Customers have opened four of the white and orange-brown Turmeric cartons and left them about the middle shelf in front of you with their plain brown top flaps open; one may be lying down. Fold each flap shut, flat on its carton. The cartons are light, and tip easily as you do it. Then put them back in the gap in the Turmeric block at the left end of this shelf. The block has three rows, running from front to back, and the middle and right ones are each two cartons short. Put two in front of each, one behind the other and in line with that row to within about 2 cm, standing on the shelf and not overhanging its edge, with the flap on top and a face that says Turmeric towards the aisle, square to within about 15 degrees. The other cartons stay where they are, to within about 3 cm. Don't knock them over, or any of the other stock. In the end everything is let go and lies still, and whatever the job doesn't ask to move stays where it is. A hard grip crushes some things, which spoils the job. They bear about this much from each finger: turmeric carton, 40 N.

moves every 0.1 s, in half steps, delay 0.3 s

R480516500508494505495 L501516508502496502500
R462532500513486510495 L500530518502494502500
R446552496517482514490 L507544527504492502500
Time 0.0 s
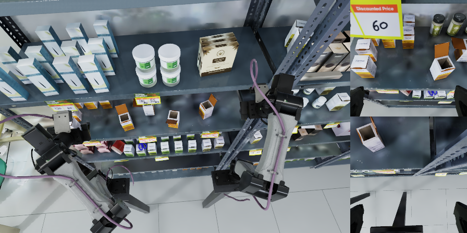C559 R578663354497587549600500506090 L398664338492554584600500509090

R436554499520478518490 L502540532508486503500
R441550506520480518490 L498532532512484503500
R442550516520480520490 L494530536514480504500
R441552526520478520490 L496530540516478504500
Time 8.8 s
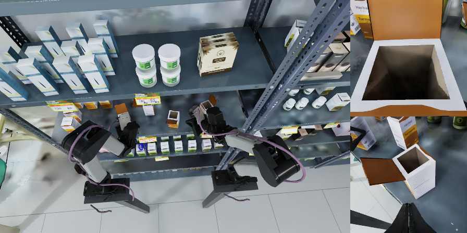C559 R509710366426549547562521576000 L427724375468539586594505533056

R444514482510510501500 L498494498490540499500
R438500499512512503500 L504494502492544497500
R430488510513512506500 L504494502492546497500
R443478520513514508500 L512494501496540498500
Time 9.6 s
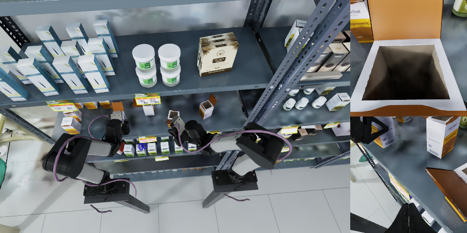C559 R487712356423543546557517580000 L420723376488549586599507510056

R443490524511512505500 L516480498507544495500
R443498526514514504500 L516478500507548495500
R427500526514512504500 L506472501509550495500
R422498528516512504500 L508470501511552493500
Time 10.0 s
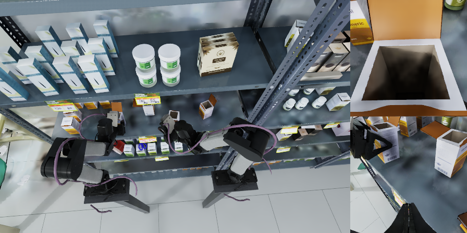C559 R475709359422538550558514580000 L417723376500552585600506497056

R424496534520512504500 L512466503515556494500
R425496538522514504500 L512466503515556492500
R429500542522514504500 L511472495515558492500
R431502545522512502500 L511480487515558492500
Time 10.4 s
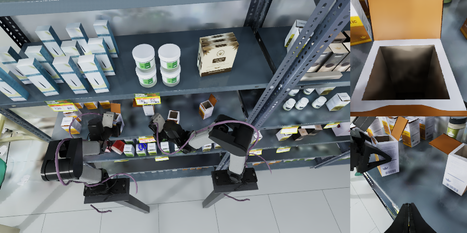C559 R462708362422532553559512580000 L413724375514554583598502482056

R434502547522512502500 L514482479515558490500
R436502549522512502500 L517484478517558490500
R443504546520512502500 L517482478519554488500
R451508541518510502500 L517482478519550488500
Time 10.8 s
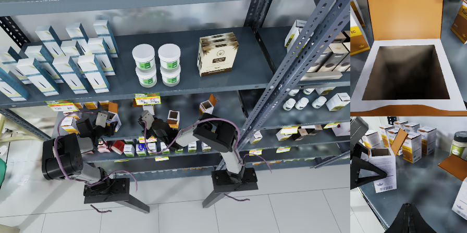C559 R448706368422524558561508578000 L409722375530551581594500465056

R462512534514510500500 L521482478519544488500
R470516531512510499500 L522482482517538488500
R479516528510510497500 L522482484517534488500
R485520525508510497500 L520482486515528488500
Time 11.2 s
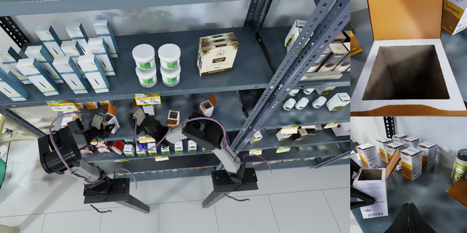C559 R437704375423515562563505577000 L406723373545548575586499450056

R494522519507508495500 L519480488515524488500
R496526516505506494500 L519482488513520487500
R497532510503504494500 L517484490513516489500
R493536507501502494500 L513486489513514489500
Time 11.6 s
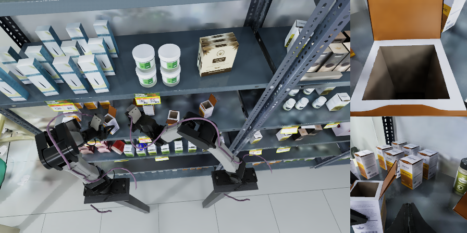C559 R432703378423511563564503577000 L406724372553545572581499441056

R491538505 L513486491513512489500
R491536505 L513486493511512489500
R495534506 L515482494511512489500
R502532504501502494500 L513478495511512489500
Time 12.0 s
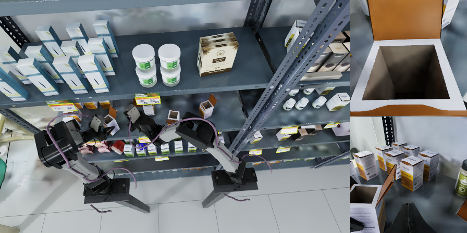C559 R430704378423510563564503577000 L406725371555545570579500438056

R504532504499502494500 L513478495511510489500
R504530504499502494500 L515478496511510487500
R504530502501502494500 L517478496511510487500
R504530502501502494500 L515478496511510487500
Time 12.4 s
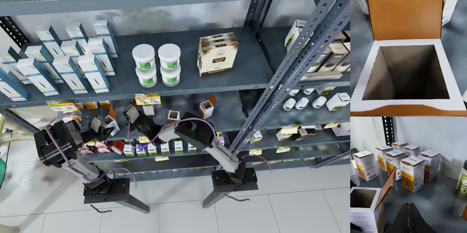C559 R429704379423510563564503577000 L406726370556545570578500437056

R504530502501502494500 L515478496511510487500
R504532502501502494500 L515478496511510489500
R504532502501504494500 L515478496511510489500
R504530502501504494500 L515478496511508489500
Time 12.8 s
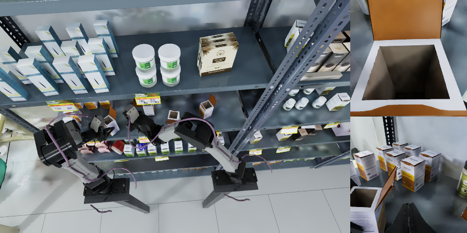C559 R429704379423510563564503577000 L406726370556544570578500437056

R504530502499504494500 L515478496510508487500
R506528505501504494500 L515478496510508487500
R506530505501504494500 L515478496510508487500
R506530505501504494500 L515478496509508489500
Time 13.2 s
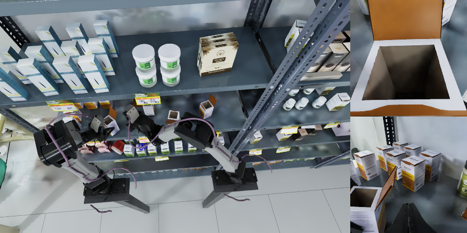C559 R429705379423510563563503577000 L406726370556544570577501437056

R504528504501504494500 L515478496511508489500
R506530505501504494500 L515478496511508487500
R506530505501504494500 L515478496510508487500
R506530505501504494500 L515478496510508487500
R506528505501504494500 L515478496510508487500
R506528505501504494500 L515478496510508487500
R504526502499502494500 L515478496510508487500
R504520502 L515478494510508487500
R504520502 L515478496510508487500
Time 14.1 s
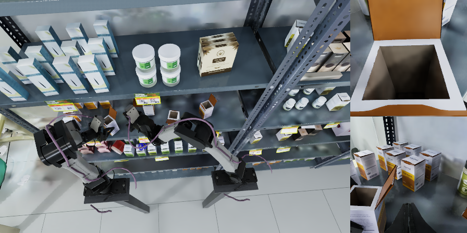C559 R429705379423510563563503577000 L406726370556544570577501437056

R504520502 L515480496509508489500
R504520502 L515482496509508489500
R504520502 L513482495507508491500
R504520502 L513482495507508491500
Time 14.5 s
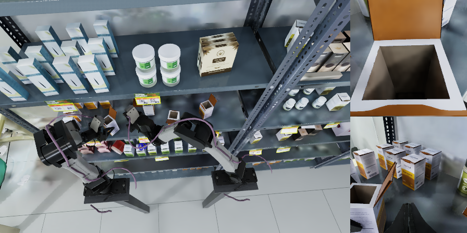C559 R429706379423510563563503577000 L406725370557543570577501437056

R485542508495498493500 L508490497505504492500
R466562514489494491500 L504494500500502496500
R467554510489494493500 L504494500
R464548518489494495500 L502496500
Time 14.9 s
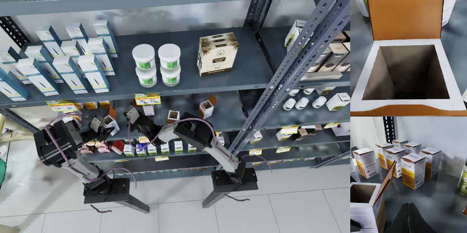C559 R429707379423511563563503577000 L406725370557543570577500436056

R457536527488496501500 L504496500502502498500
R449516528490496503500 L504496500
R453510521490496501500 L504496498
R464490498492500499500 L504494498
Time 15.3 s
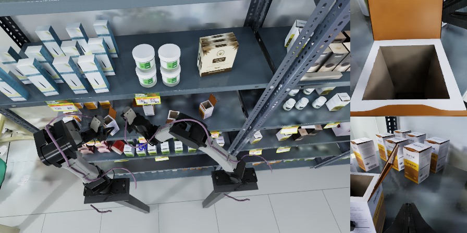C559 R423714381422514561562504579000 L406725370557544570577500437056

R468472482494504499500 L504494498
R471484471496506496500 L506494499
R466498458497504494500 L504494498
R463510450496504496500 L504494498502502496500
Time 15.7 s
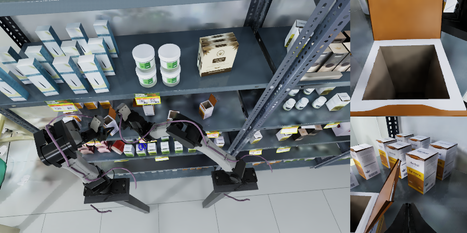C559 R416713385421513560561507579000 L406726371556545570578501437056

R463520452496504496500 L504494498
R468520460498502500500 L506494499
R465510454502496504500 L510492499504504496500
R469512452500492504500 L512490499505506494500
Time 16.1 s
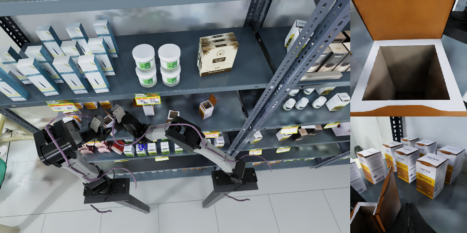C559 R411710381423513562563506577000 L405726370555545570578501438056

R469516450500490504500 L516488500507508493500
R471520451500488502500 L518486498507508493500
R472526449500488502500 L518486498507508493500
R489516436498488500500 L520486498507508491500
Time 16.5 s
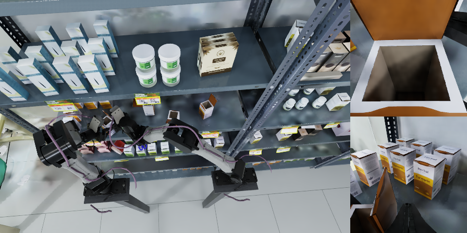C559 R410711381426511566567506574000 L404727370553547571580502440056

R502504424496488498500 L520486498507508491500
R528502409496488496500 L520486498507510491500
R545476406496488498500 L520484498507510491500
R530440429499490508500 L522484498507510491500
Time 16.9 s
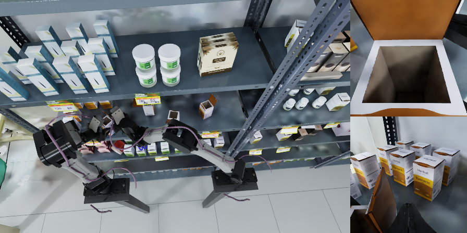C559 R410713380426509567567506574000 L403727371552548571580502440056

R539418456500502516521 L520484498507510491500
R557420478500516520521 L520484498507508491500
R558442488498516514514 L518484498507508491500
R562460507497528510531 L520484498507508491500
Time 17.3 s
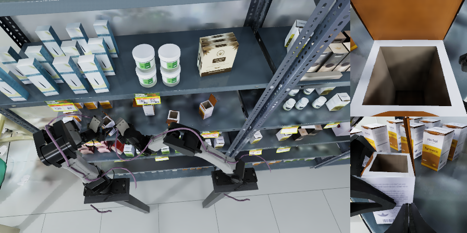C559 R416720367424519562564503577004 L403727371552548571580502440056

R564468521499538508531 L518484498507508491500
R577482533498548504540 L518484498507508491500
R582488539500554502528 L518484498507508491500
R586494540498558502527 L518484498507508491500
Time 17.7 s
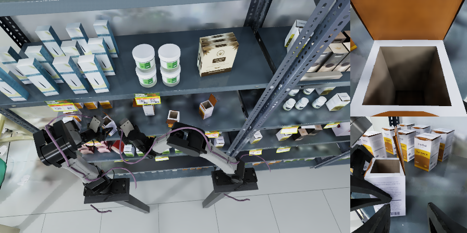C559 R424717366428518568569504572044 L403727371552548571580502440056

R590504540498560498513 L518484498507508491500
R573504528498546498506 L516486498507508491500
R578512527498546496500 L514488498505506492500
R581522527499548494500 L508492499504504496500
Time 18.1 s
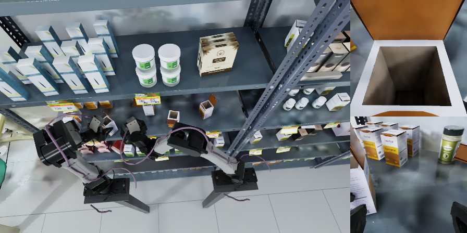C559 R435719372447519582584503554086 L404727371553547571579502439056

R574522522499542494500 L506496499
R574528522499540492500 L504496498
R570532522499538492500 L504498498
R568536520499536490500 L504498498
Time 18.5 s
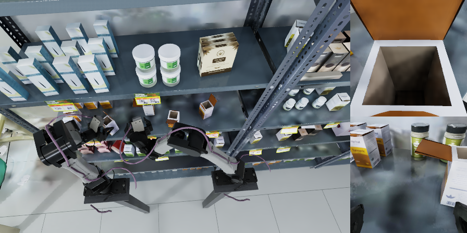C559 R444721376465519592593503536089 L405725371556544570578501438056

R561534517499530490500 L504498498
R555528516499526490500 L504498496
R547522513501524492500 L504498496
R543518511501522494500 L504498496
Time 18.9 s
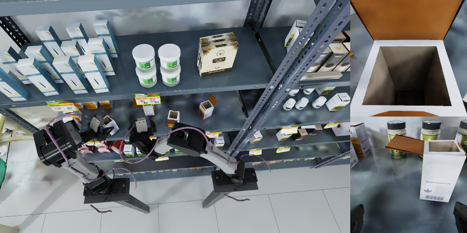C559 R451723378478519596598502522089 L405725371556544570578501437056

R541518511501520494500 L504498496
R535516510501518494500 L504498496
R529504509502516496500 L504498498
R523498509504514498500 L504500498
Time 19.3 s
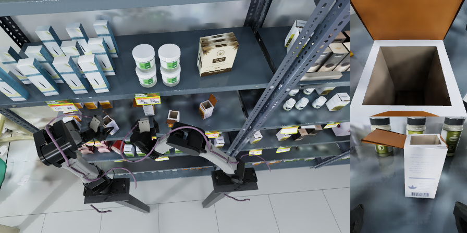C559 R456725380487519597599500513089 L405725371556544570578501437056

R519492506504512500500
R517494506504510500500
R515496506502508500500
R513496506502508500500
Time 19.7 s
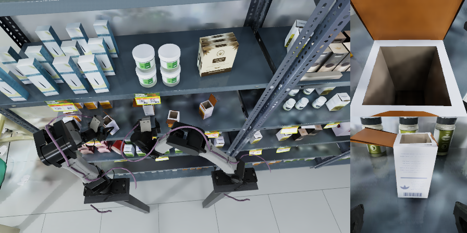C559 R458726380491519598600500509089 L406725371556543570578501437056

R514496504502508500500
R514496504502508500500
R514496504502508500500
R512498503502506500500
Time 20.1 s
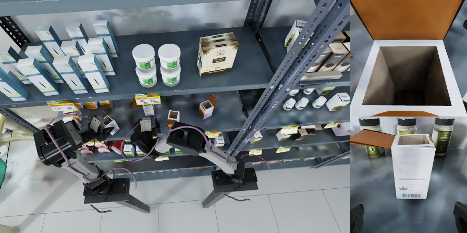C559 R458726381492518598600500508089 L406725371557543570578501437056

R512498503502506500500
R512498503502506500500
R510498503
R510498503
R510498503
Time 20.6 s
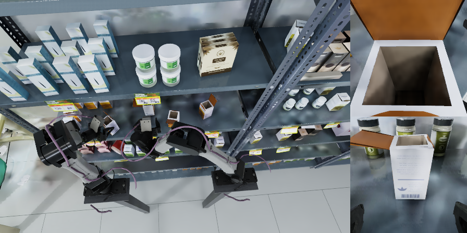C559 R459725381493518598600500508089 L406725370557543570578501437056

R508498503
R508498503
R508498503
R508500503
R508500503
R508500501
R506500501
R506500501
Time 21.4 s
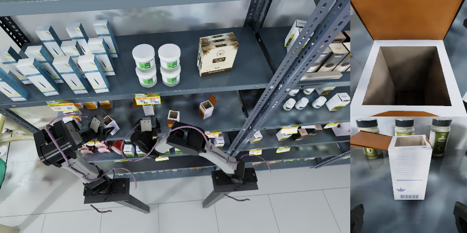C559 R459725381493518598600500507089 L406725370557543570578501437056

R506500501
R506500501
R506500501
R506500501
R504500500
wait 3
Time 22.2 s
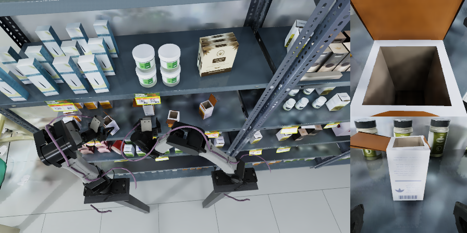C559 R460725381494517598600500506089 L406725370557543570578501437056

R482488498498488502495
R464476496498476504495
R445466492498462504490
R435456489498452504490
R425444486500446504490
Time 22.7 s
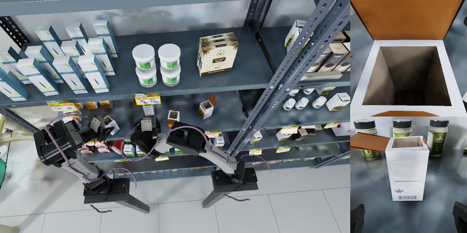C559 R460725381495517598600501505088 L406725370557543570578501437056

R417430485501440508490
R411420482505438511490
R412420478507436511490
R412416476511434511490
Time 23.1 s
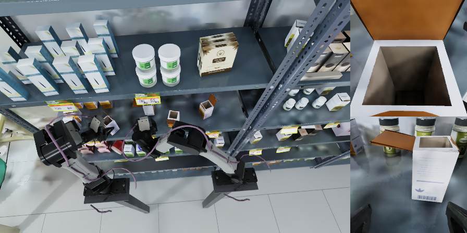C559 R452724380476520595597501524072 L406725370557543570578501437056

R410412474513434513490
R415412472515434514490
R417410471514434516490
R433416472513448513490
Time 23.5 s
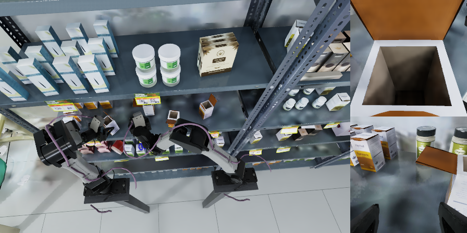C559 R442719380455519587589505545059 L406725370557543570578501437056

R437424473513452513490
R441434471513454511490
R451438472511460509490
R456452477509466507490
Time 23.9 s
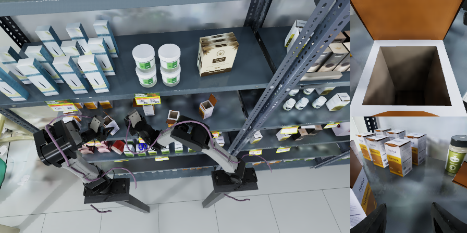C559 R432714379433516572574506568042 L406725370557543570578501437056

R462466480508470503490
R462472482506472501490
R468482484504476498490
R473494489502480498490
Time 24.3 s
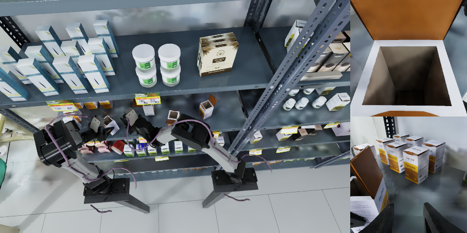C559 R427710377423512562563507577027 L406725370557543570578501437056

R477498493502484498492
R476502497500488500494
R482504496500490498495
R485504492500490498495
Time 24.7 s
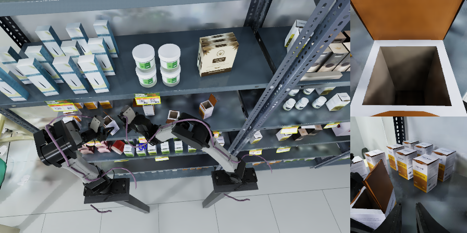C559 R423706377418510557557507582012 L406725370557543570578501437056

R489504489500490498500
R489502489502490498500
R489500489502492500500
R491500491502492500500
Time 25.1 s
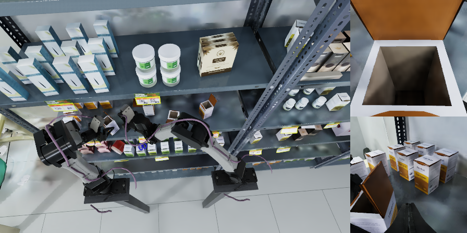C559 R422707378418510556556508582000 L406725370557543570578501437056

R491500491502492500500
R491500491502492500500
R491500491502492500500
R489500491502492500500
R491498491502494500500
R493494493
R495492493
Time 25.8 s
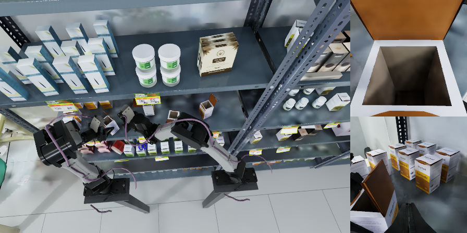C559 R421707378417511555555508583000 L406725370557543570578501437056

R495494493
R494492495
R494494495
R495494493
R495494493
R495494493
R496494496
R495494493
R496494496
R496494496
R496494496
R496494496
R477496506
R460498518502496500500
R447502520
R450514515499500494500
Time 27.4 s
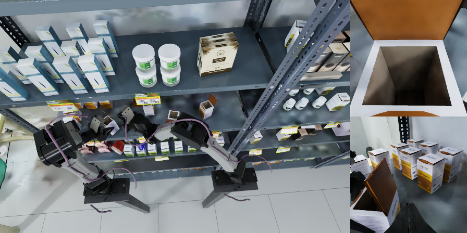C559 R421707377416510553554508584000 L406725370557543570578501437056

R460524496497504492500
R466528480497506490500
R469530468497504492500
R468530460497504494500
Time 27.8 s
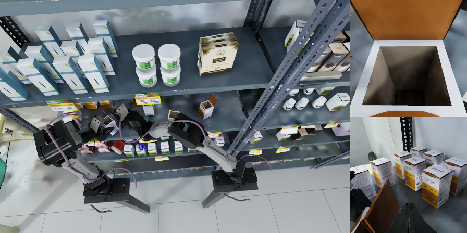C559 R413704380415506553553508584000 L406725370557543570578501437056

R477526469497502494500
R483528474496502496500
R485528476
R486528480
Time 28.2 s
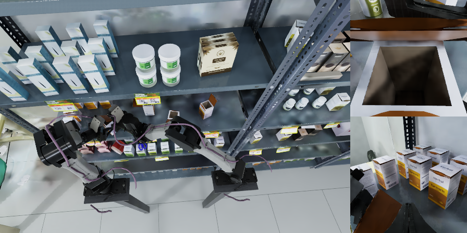C559 R408706378416508553554508584000 L406725370557543570578501437056

R490526483498502498500
R491522487500502502500
R495524491500502500500
R499530494
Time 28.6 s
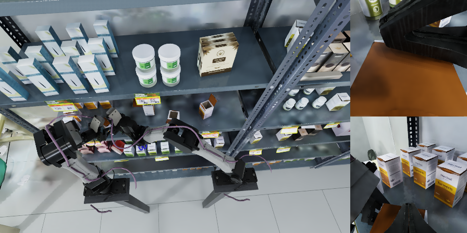C559 R405708375416508553554507584000 L406725370557543570578501437056

R501536494497500494500
R501542494497498492500
R501546494497498490500
R503546494497498490500
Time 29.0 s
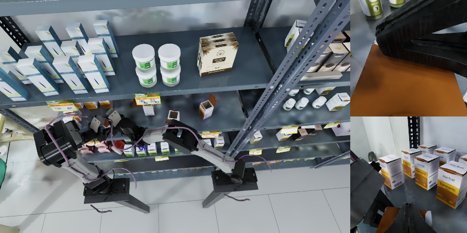C559 R404708374416506553554508584000 L406725370556543570578501437056

R503546494495500489500
R503546494495500489500
R503546494495500489500
R503546494495498489500
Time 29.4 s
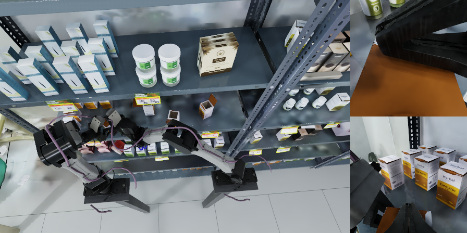C559 R404708374416505553554508584000 L406725370556544570578501437056

R503546494495500489500
R503546494495500489500
R503546494495500489500
R503546494495498489500
R503546494495500489500
R503544494495500489500
R503544494495500489500
R503544494497500490500
R503544494497500490500
R503544494495498489500
R503544494495498489500
R503546494495500489500
R503544494495500489500
R503546494495500489500
R503544494495500489500
R503544494495500489500
R503546494495498489500
R503544494495500489500
R503544494495500489500
R503546494495500489500
R515536488495500487500
R528526481494500485500
R550516467494500485500
R563502457494500485500 L498496502
R577494456495504489509 L496496504
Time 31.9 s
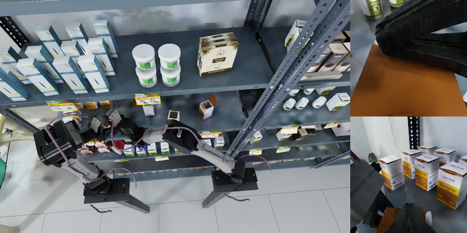C559 R404708374416505553554508584000 L406726370556544570578501437056

R583484459496510496509 L494498503
R559478474498510500508 L492500503
R559468496497524506531 L489502505498496504500
R561454515499536512531 L489506505497496506500
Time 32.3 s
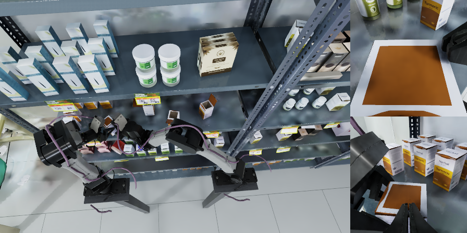C559 R413711369416512552553506584001 L407725370558543570577500436056

R573458528499548512540 L487506505497494506500
R572462536501556510525 L485508504497494506500
R574474542501560508539 L485508504497494506500
R578484543502562504526 L487508505495494506500
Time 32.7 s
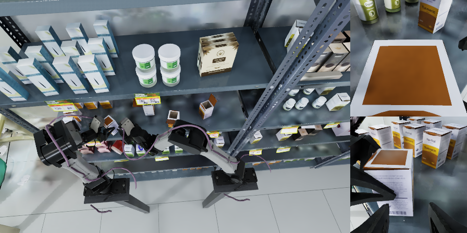C559 R424718366423521560562504579044 L407724370560541569576499435056

R586502540500562502515 L487510505495494508500
R590518538498562498500 L487510505495494508500
R572516526498548498500 L485510504495494508500
R574526524499548494500 L485510504495494508500
